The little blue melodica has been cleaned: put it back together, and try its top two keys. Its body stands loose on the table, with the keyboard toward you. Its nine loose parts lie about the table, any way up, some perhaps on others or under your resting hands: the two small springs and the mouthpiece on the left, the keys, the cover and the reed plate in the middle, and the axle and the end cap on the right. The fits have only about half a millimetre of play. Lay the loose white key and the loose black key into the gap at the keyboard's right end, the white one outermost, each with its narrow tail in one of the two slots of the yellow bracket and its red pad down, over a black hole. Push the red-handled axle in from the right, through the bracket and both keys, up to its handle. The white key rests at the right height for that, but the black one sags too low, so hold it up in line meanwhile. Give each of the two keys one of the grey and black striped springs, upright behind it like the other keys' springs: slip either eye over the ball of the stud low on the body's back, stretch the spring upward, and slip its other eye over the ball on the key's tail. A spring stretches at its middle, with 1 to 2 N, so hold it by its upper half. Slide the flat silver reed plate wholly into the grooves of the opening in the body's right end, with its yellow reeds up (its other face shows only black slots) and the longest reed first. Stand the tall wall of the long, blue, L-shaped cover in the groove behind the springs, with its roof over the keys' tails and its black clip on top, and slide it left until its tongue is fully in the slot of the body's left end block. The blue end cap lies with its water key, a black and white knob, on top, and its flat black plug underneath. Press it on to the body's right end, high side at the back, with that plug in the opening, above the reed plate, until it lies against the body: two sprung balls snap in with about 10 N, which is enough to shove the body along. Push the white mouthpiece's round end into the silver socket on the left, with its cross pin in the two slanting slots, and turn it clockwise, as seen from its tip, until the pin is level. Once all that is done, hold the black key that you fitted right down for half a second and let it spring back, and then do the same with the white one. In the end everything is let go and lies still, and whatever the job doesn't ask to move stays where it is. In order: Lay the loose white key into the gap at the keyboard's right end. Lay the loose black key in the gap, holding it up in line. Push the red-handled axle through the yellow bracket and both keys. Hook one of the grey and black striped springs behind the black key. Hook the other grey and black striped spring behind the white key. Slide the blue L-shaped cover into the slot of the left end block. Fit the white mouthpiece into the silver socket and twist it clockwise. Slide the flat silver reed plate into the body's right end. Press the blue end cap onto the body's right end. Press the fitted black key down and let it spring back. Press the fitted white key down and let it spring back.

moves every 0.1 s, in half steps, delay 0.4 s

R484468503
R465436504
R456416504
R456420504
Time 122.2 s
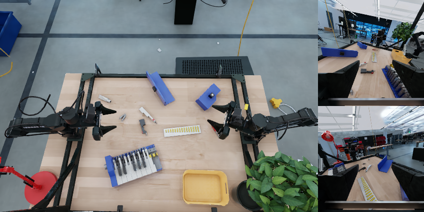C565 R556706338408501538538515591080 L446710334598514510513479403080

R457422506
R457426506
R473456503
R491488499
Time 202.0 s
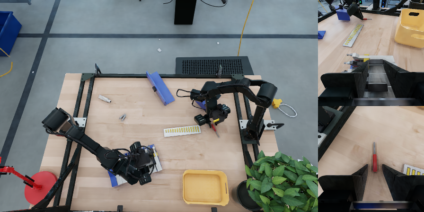C565 R569749340521587455409501460033 L488737292572565524531500405035

R503502497
hold
R501502497500500500467
R500500500500498500467
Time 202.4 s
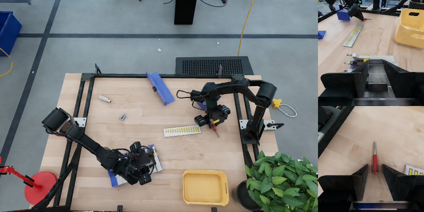C565 R570750339521587455409501459033 L488737292572565524531500405035

R500500500500500500479
R498500501500500500491
R500500500500500500491
R499500498500500500491
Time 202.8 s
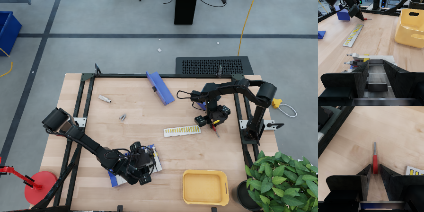C565 R570750339521587455409501459010 L488737292572565524531500405035

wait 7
R502482499
R500462500
R491446495
R481438491
R486460493
R497486497
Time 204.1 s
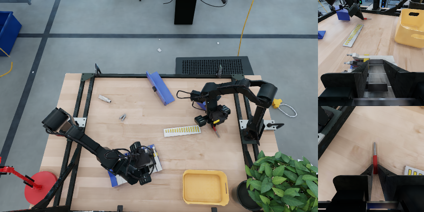C565 R570747339521587455409501459010 L488737292572565524531500405035

hold
hold
hold
hold
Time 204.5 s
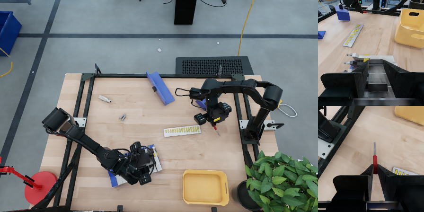C565 R567739338521587455409501459010 L488737292572565524531500405035

R497500499
R493502499504502498491
R488502498507508497491
R481504495510512498491
R474504496512516497491
R469506494514520496491
R466506491514524496491
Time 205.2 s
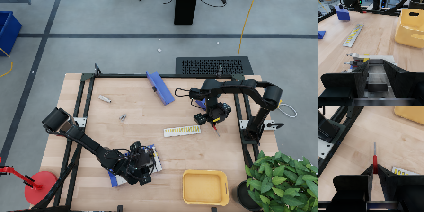C565 R566739337521588457408503461010 L488737292572565524531500405035

R460504489514526498491
R457504486514528498491
R455504480514530498491
R452502479515534500491
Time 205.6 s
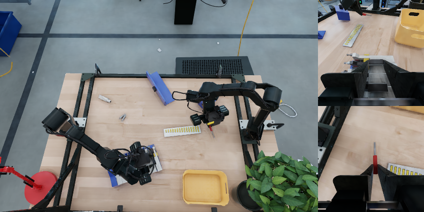C565 R561740336518591462404508474010 L488737292572565524531500405035

R452500475513534501491
R451498471510534502491
R452496468508534503491
R453496466506536504491
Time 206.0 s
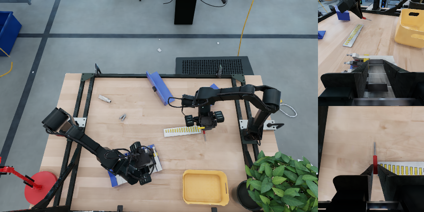C565 R552741332512594468401511496010 L488737292572565524531500405035

R454494463503536503491
R458492464503532503491
R461490465502530504491
R465492465500528504491
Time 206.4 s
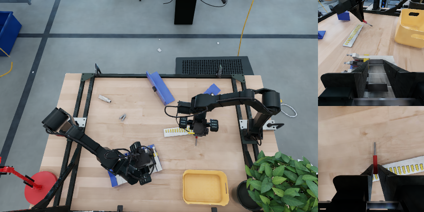C565 R543740325504596472403510520010 L488737292572565524531500405035

R468492466498524505491
R474494470497520503491
R479492476498516501491
R486494482498512501491
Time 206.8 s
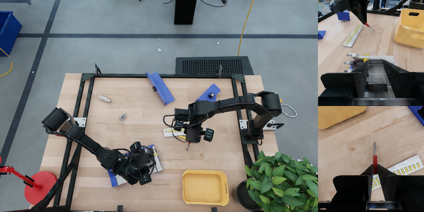C565 R536739317496596474409507541010 L488737292572565524531500405035

R493496488498508501491
R498502496
hold
hold
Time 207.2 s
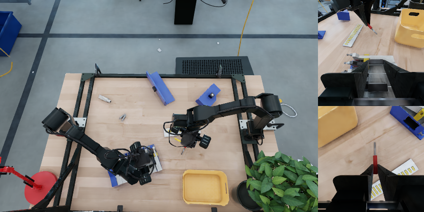C565 R532737312491596473414507551009 L488737292572565524531500405035

hold
hold
hold
hold
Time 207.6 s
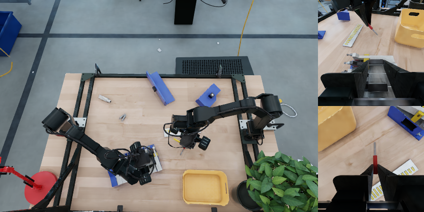C565 R531737312491596473415507553009 L488737292572565524531500405035

hold
R497500499501502502491
R490504498502510504491
R479508496501520508491
R467510494500530511492
R461510491497536514491
R457508490496542517491
R456506488493546518492
R454500485489544520491
